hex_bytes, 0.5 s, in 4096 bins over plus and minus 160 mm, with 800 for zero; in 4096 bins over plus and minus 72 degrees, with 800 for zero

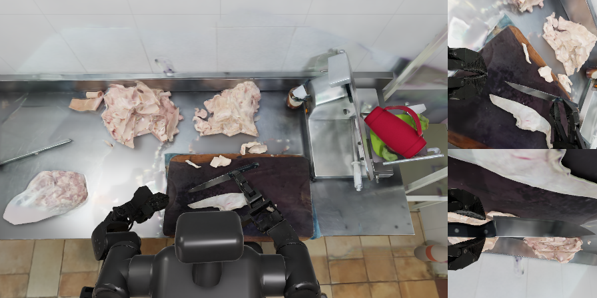R 60 1233 344, -49 34 80, -22 -94 27, 31. L -211 1206 238, 51 74 43, 65 0 -76, 0. Camera 1343, 1 94 35, 100 -1 0

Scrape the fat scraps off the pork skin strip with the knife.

6A76D076BB0F78D9A1FFF800800800800800800FFF
